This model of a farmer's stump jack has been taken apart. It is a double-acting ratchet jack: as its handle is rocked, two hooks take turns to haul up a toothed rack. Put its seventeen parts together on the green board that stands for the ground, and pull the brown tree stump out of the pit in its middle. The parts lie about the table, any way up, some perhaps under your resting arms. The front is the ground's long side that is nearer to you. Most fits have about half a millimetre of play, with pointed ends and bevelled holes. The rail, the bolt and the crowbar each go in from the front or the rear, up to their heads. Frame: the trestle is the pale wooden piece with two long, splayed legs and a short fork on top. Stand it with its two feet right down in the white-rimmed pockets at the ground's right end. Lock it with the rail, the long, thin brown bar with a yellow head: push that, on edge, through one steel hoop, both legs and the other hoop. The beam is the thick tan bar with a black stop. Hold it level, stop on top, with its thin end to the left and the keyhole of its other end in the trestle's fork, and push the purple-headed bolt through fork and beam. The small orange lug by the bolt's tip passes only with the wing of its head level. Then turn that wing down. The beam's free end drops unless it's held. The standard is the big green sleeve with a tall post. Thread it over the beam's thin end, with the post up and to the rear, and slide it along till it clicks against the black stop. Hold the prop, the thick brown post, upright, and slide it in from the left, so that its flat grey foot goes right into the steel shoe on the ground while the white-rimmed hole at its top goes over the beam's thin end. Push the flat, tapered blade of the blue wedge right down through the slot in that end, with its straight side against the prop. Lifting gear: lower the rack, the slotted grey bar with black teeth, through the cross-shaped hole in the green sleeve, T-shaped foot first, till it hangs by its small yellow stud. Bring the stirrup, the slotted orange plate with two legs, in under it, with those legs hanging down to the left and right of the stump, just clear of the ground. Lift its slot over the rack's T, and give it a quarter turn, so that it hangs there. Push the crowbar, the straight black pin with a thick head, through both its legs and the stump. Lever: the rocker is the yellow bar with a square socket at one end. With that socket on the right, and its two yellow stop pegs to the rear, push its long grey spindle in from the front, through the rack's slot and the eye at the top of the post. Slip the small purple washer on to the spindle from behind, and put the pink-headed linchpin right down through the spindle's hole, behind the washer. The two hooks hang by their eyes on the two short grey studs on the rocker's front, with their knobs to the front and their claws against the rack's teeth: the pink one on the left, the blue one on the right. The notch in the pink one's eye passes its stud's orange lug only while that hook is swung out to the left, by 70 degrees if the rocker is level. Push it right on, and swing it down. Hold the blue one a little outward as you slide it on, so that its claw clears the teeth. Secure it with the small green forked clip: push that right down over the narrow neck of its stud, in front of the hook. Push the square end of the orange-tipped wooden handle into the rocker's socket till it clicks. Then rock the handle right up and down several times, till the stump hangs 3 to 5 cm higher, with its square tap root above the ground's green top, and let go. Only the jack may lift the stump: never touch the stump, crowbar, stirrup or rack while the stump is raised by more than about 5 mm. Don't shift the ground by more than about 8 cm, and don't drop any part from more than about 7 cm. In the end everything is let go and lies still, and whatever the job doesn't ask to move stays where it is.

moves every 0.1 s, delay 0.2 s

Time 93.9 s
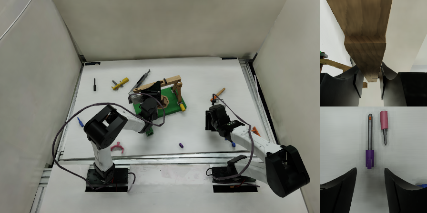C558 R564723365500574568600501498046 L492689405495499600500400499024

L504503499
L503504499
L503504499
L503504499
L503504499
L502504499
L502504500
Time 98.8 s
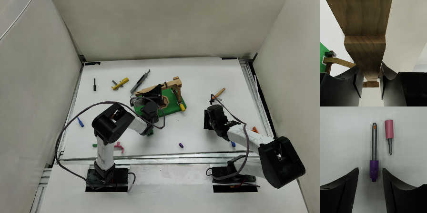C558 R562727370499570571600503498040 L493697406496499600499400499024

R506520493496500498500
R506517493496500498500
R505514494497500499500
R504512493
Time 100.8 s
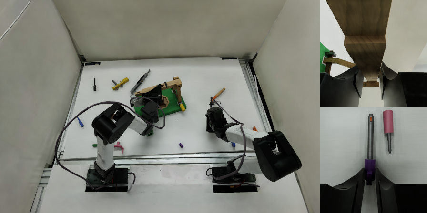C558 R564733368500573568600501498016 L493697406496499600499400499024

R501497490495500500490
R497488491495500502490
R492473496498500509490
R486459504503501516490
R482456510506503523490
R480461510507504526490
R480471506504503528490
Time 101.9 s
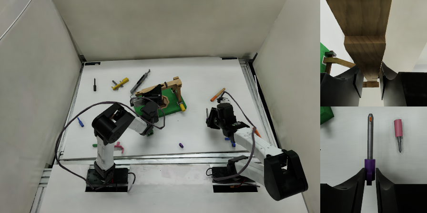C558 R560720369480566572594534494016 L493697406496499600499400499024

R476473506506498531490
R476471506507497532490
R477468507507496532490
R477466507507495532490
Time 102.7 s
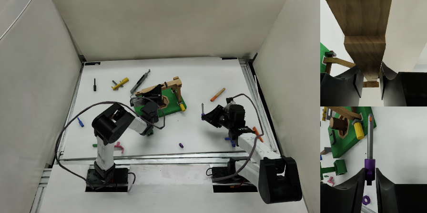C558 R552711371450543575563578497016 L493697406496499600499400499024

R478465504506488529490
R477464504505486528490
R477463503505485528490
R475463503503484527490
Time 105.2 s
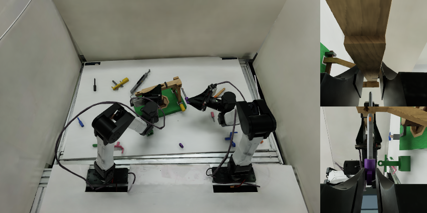C558 R531696387412500548501600501017 L493697406496499600499400499024

hold
hold
hold
hold
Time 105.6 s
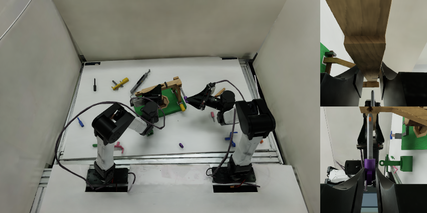C558 R530695387411500546500600501017 L493697406496499600499400499024

R499500502 L498500501
R499499504501500500490 L495501501501500499490
R499499504 L496501501
R499498503 L496501501
L497501500
L497500500
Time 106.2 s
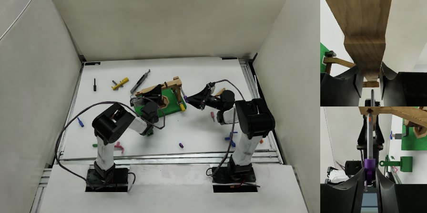C558 R530695388411500546500600501017 L493697406496499600499400499024

L497500500
L497500500
L497500500
L497501500
L498501500
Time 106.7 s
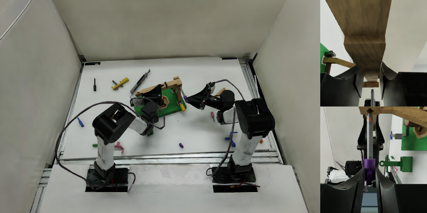C558 R529695388411500546500600501017 L493697406496498600499400498024

hold
hold
hold
hold
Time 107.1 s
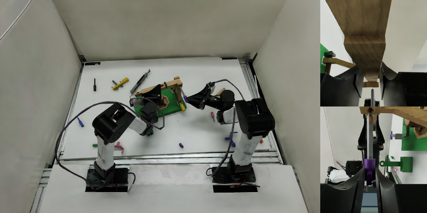C558 R529695388411500546500600501017 L492697406496498600498400498024

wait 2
R503500501500500501490 L501501499499500501490
R505500503499500502490 L503502499498500502490
R505500503 L503502499498500503490
R505501503 L504500499498500503490
R505502502 L505497499
R505501501 L505495499
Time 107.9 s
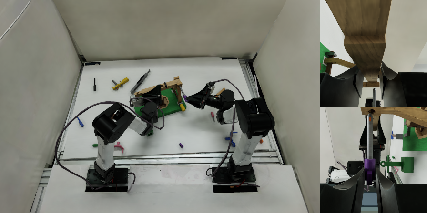C558 R529695388411499546499600501017 L492698406496499600499400499024

R504502501 L504493500
R504502501 L504492500
R504502501 L504491500
R504502501 L505490499
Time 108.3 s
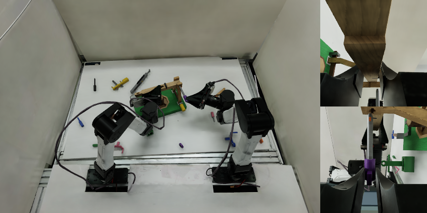C558 R529695388411498545498600501017 L492699406496500600501400500024

R502501501 L504490500
L503490500
L503488501
L503488500
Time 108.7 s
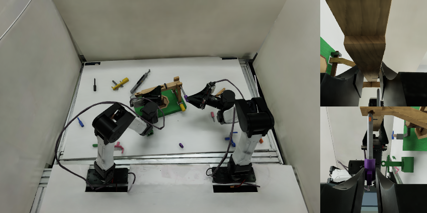C558 R530695388411498546498600501017 L492700406496501600502400501024

L502491500
L500495500
hold
hold
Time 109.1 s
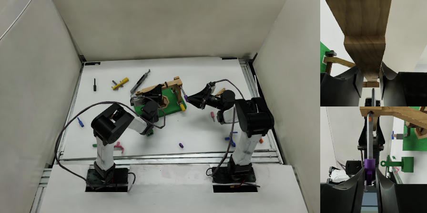C558 R530695388411498546498600501017 L493696406497500600500400500024

hold
R499501500
R497501501
R497501502
R497501503
R497500504
R496498504
R496498503
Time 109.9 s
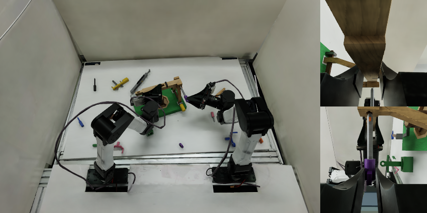C558 R530696389411499546498600500017 L493697406497500600501400500024

R497498502
R497499502
R497499502
R497499502
R497499501
R498500501
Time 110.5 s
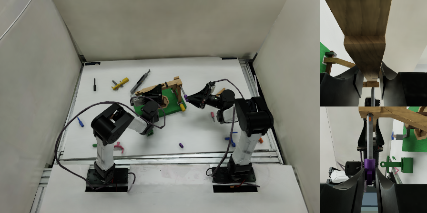C558 R530695389411498546498600501017 L493697406496500600501400500024

hold
hold
hold
hold
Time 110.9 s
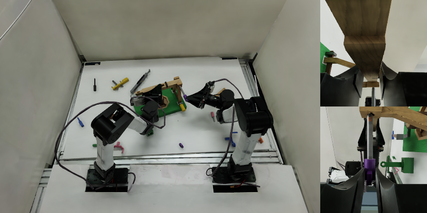C558 R529695389411498545498600501017 L493697406496500600501400500024

hold
hold
hold
R498500504 L499501499
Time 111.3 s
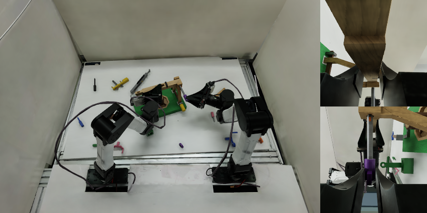C558 R529695390411498546498600500017 L493697406496500600501400500024

R496500508 L499501499501500499490
R495501513
R495501516 L499501499
R495501517 L499503499
R495501517 L499504499
R494500520 L500504499
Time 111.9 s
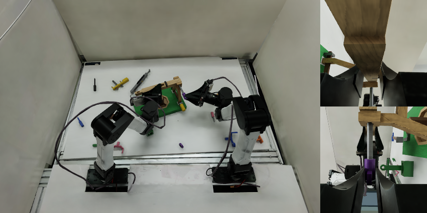C558 R528695393411498545498600501017 L493696406495498600500400498024

R494500523499503499490 L502504499
R494500524498503499490 L503504498
R495501520499503499490 L503503498
R497501515 L502503498
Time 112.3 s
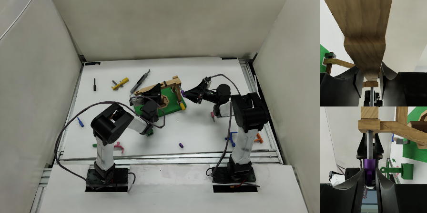C558 R526695398410499544498600500017 L492696406494498600501400498024

R498501513 L502503498
R498501512 L502502499
R498500512 L502502499
R499501511 L501502499
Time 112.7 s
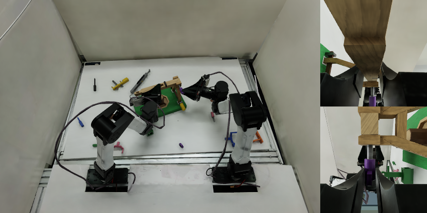C558 R524695401410499544499600499017 L492696406495498600500400498024

R499500510 L501501499
R500500511501503500490
R500500509501503500490
R501500508501503500490
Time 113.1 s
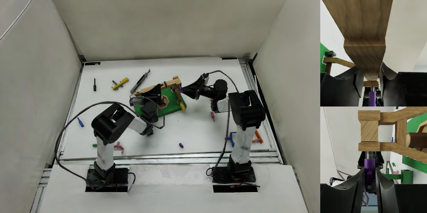C558 R524695403410499544499600499017 L492696406496498600500400498024

R501500506
R501499506
R501499506
R501500506
R501500505
R501500505
R502499504
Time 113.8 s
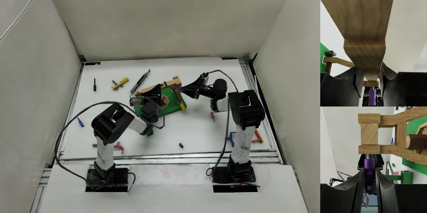C558 R524695404410499544499600500017 L492696406496498600500400498024

R502499504
R502499504
R502499504
R501500504
R501500504
R501499503
R501499503
R501500503
R501499503
R501500503
R501500503
R501499503
R501499503
R501499502
R503500500501499500490
R504500497500497500490
R505500498500497500490
R504500498501496500490
R504500497501496500490
R504500497500496500490
R504500496500496500490
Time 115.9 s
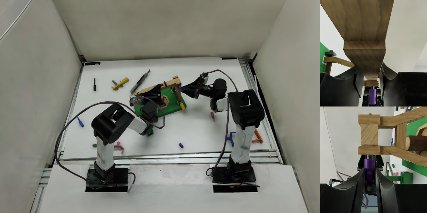C558 R523695405410499545499600500017 L492697406495498600500400498024

R504500496500497500490
R504500496500496500490
R504500495500496500490
R503500495500497500490
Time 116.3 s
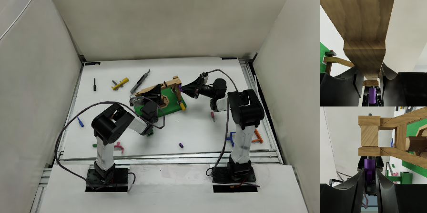C558 R523695405410499545499600500017 L492697406495498600500400498024

R503500495
R502500495
R501500495 L498500502
R500500495 L498500502
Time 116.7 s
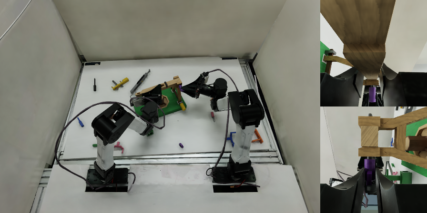C558 R524695405410499544499600501017 L493697405497498600500400498024

R500500496 L498500502
R500500496 L498500501
R500500496 L498500501
R500500496 L498500501
R500500496 L498500501
R500500496 L498500501
R499500497 L498500501
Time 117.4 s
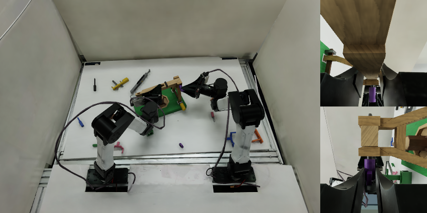C558 R524695405410499543499600501017 L493697405497498600500400498024

R499500497 L498500501
R499500497 L498500501
R499500497 L498500501
R499500497 L498500501
R499500498 L498500501
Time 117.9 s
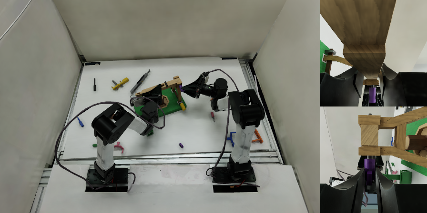C558 R524695405410499543499600501017 L493697405497498600500400498024

L498500501
L498500501
L498500501
hold
R498500502 L498500501
R497501505 L497501502501500498490
R497501505499501500490 L497500502
R496500507 L497502502
R495499509 L496503503
R495499509 L496503503
R495499509 L496502503
R495499509 L497503502
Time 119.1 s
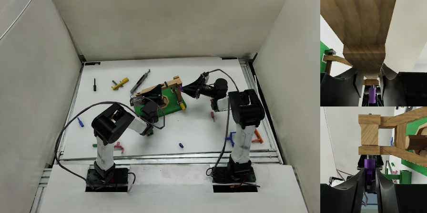C558 R525695405410499543499600501017 L493697406497498600500400498024

R495499509 L497503502
R496499508 L497502502
R497499508 L497502502
R498500508 L498502501
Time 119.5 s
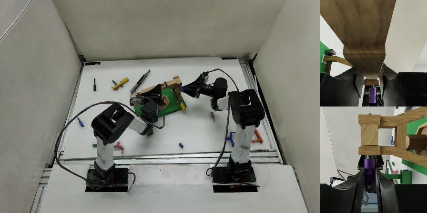C558 R524695405409500542499600499017 L493697406497499600500400499024

R499500508502503500490 L498502500
R500500506502503500490 L499502500
R501500505502503500490
R501500504502503500490
